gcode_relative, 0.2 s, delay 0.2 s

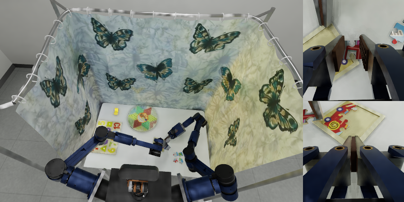R 410 -165 22, -37 67 -64, 87 49 0, 0. L 341 -162 52, 26 -23 -94, -69 -73 -1, 21. Camera -146 -44 1390, 57 2 -82, 6 -100 2

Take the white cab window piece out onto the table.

T2 G91 G1 X-16.0 Y-17.8 Z-4.8 A-0.3 B0.1 C-9.1 S18.2
